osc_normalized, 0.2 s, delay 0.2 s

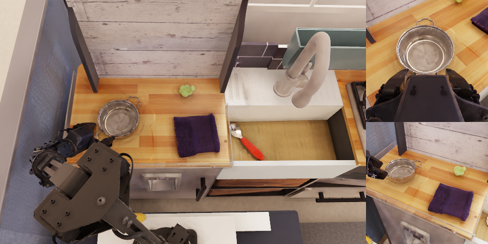R 253 152 190, 58 -44 -68, -59 -81 2, 48. Camera 0 -3 838, 40 -5 -91, -2 -100 5

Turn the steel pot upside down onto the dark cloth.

[0.002, 0.002, 0.000, 0.000, 0.000, 0.000, -0.95]
